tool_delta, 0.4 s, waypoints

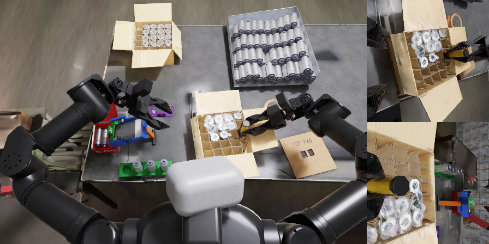R 237 997 478, -82 55 -12, -13 2 99, 22. L -67 908 479, 73 67 -10, -14 0 -99, 55. Camera 1153, -1 89 46, 100 1 0

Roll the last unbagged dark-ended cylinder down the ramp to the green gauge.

R569502456499501498478 L500500500500500500501
